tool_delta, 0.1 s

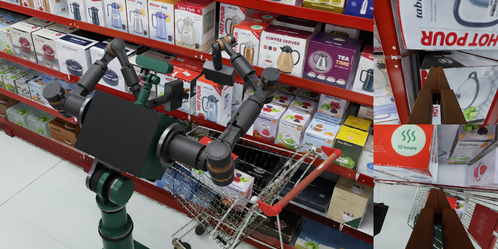R 163 960 1719, 16 90 42, 89 6 -46, 0. L 2 1036 1821, 63 15 76, -8 99 -13, 0. Base. Head 0 30. Camera 1237, 0 56 83, 100 0 0

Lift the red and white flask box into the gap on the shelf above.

R498510525483517480500 L500500500 B500500500 E500501
